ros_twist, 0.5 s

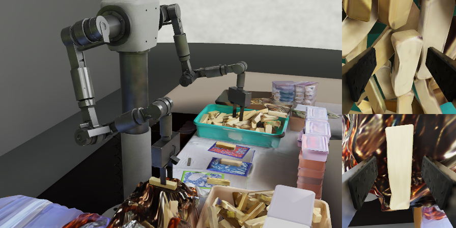R 339 -415 139, 1 0 -100, -8 -100 0, 49. L 442 501 95, -2 -3 -100, 75 -66 1, 57. Base. Camera 840 -1673 910, -34 88 -34, 93 36 0

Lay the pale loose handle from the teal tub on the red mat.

right_twist: {linear: {x: 0.000, y: 0.000, z: -0.001}, angular: {x: 0.00, y: 0.00, z: 0.00}}
right_gripper: {position: 0.050}
left_twist: {linear: {x: 0.000, y: 0.000, z: -0.012}, angular: {x: 0.00, y: 0.00, z: 0.00}}
left_gripper: {position: 0.058}
cmd_vel: {linear: {x: 0.000, y: 0.000}, angular: {z: 0.000}}
